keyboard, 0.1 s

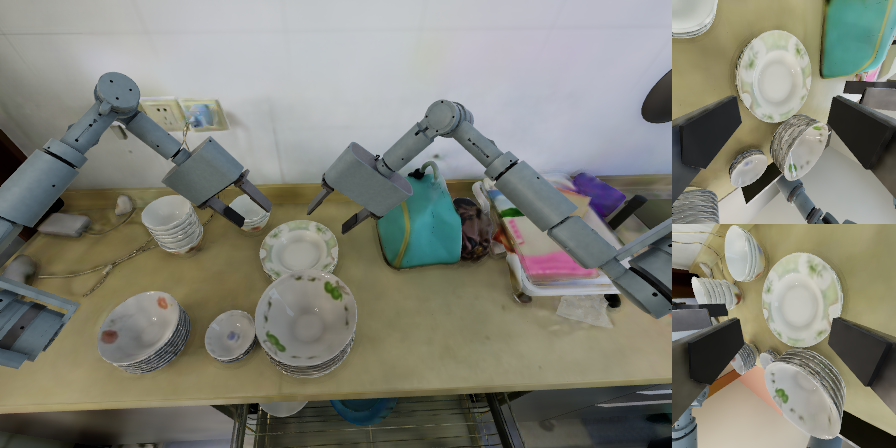R -14 471 445, -60 80 4, 80 60 -7, 88. L -191 472 461, 60 80 -5, 80 -60 -6, 88. Base. Head 0 48. Camera 665, 0 74 67, 100 0 0

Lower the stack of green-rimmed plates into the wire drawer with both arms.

R> x1 L> x1 B 5 1 0.0
